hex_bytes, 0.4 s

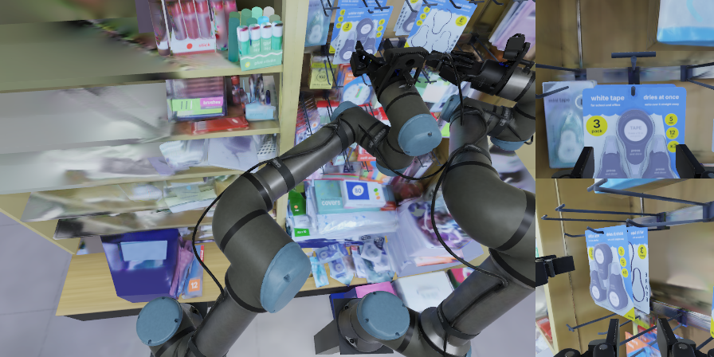R 439 472 699, -83 0 55, 55 6 83, 35. L 260 423 686, -12 -6 99, 99 0 12, 69. Camera 1615, 0 83 55, 100 1 0

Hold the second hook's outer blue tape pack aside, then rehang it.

8017FF8008008008009B781B82C96D8527CC821361
